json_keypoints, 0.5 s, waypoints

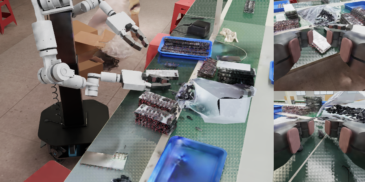R 608 -380 29, 98 -2 -20, -3 -100 -3, 39. L 492 -157 172, 58 -67 -46, -76 -64 -4, 48. Base. Camera 197 -2036 1131, 11 82 -56, 99 -13 0
{"right": {"points": [490.4, -377.9, 53.3, 608.7, -351.2, 30.0, 607.1, -409.7, 28.2]}, "left": {"points": [421.5, -76.9, 227.9, 465.7, -178.7, 171.2, 517.4, -135.3, 173.7]}, "base": [0.0, 0.0, 0.000]}

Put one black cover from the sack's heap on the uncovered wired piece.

{"right": {"points": [486.3, -375.8, 52.7, 605.4, -354.3, 28.2, 601.3, -412.4, 26.4]}, "left": {"points": [421.6, -76.9, 227.9, 466.5, -178.2, 171.3, 516.9, -135.8, 173.7]}}
